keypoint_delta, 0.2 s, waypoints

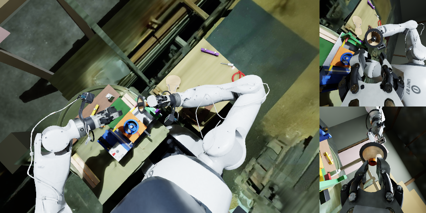R -55 785 95, -89 -42 -19, 34 -88 34, 22. L -183 703 47, 73 54 40, 63 -76 -12, 39. Camera 1132, 0 99 10, 100 0 0

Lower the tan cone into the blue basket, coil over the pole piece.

R484503497506480504506493500 L500500500502497499497504500
